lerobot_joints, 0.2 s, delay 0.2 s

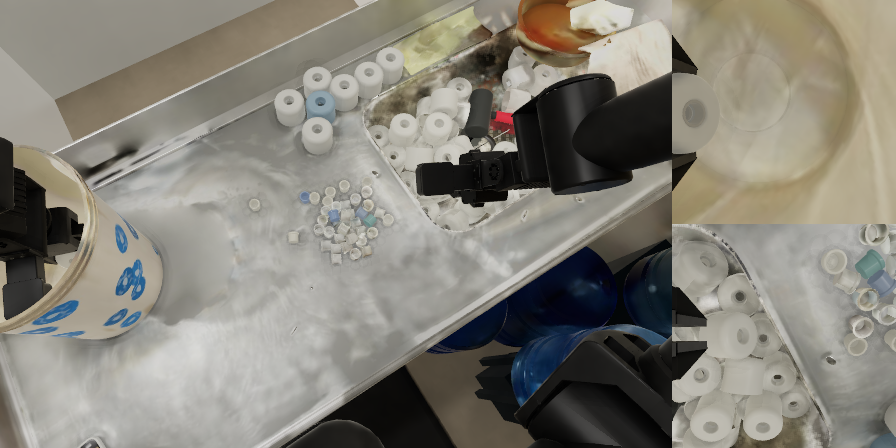R joints 25 -136 26 -129 -66 8 -9, 337 -422 177, 40 -1 -92, 83 -42 37, 11. L joints -95 12 -111 -37 -53 -77 -25, 551 189 198, 7 9 -99, 30 95 11, 56. Camera 170 -73 880, 28 -17 -94, -52 -85 0
{"right_j1.pos": 25.2, "right_j2.pos": -136.1, "right_j3.pos": 26.3, "right_j4.pos": -129.2, "right_j5.pos": -66.3, "right_j6.pos": 8.4, "right_j7.pos": -9.3, "right_grip.pos": 11, "left_j1.pos": -94.7, "left_j2.pos": 12.2, "left_j3.pos": -111.1, "left_j4.pos": -36.9, "left_j5.pos": -52.8, "left_j6.pos": -77.4, "left_j7.pos": -24.6, "left_grip.pos": 52}

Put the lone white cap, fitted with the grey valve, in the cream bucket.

{"right_j1.pos": 25.2, "right_j2.pos": -136.1, "right_j3.pos": 26.3, "right_j4.pos": -129.2, "right_j5.pos": -66.3, "right_j6.pos": 8.4, "right_j7.pos": -9.3, "right_grip.pos": 10, "left_j1.pos": -93.7, "left_j2.pos": 11.3, "left_j3.pos": -112.2, "left_j4.pos": -36.2, "left_j5.pos": -56.1, "left_j6.pos": -77.0, "left_j7.pos": -20.8, "left_grip.pos": 38}
